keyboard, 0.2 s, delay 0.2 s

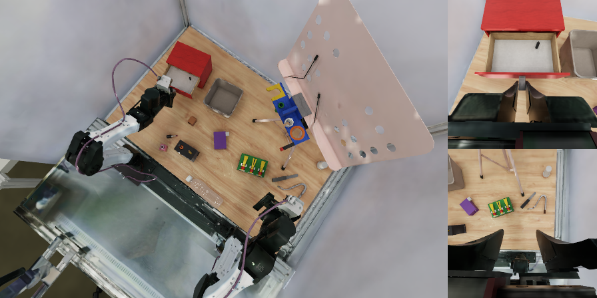R 195 801 -82, 44 67 60, 81 1 -59, 76. L -238 976 428, 38 46 81, 91 0 -42, 14. Camera 1087, 1 99 15, 100 -1 0

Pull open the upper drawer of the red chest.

R> x1 L> x14
